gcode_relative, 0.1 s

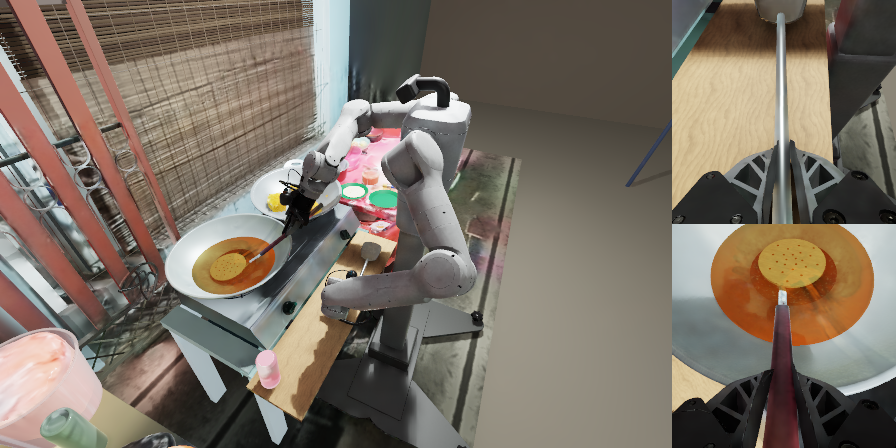R 360 270 438, 35 39 -85, 73 -69 -2, 20. L 113 247 226, 5 -67 -74, -100 -7 0, 12. Camera -119 907 1103, 33 -71 -62, -91 -42 0

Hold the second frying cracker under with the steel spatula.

T1 G91 G1 X0.0 Y0.0 Z0.0 A0.0 B0.0 C0.0 S0.0
T2 G91 G1 X0.1 Y-0.1 Z6.2 A0.0 B0.0 C0.0 S0.0
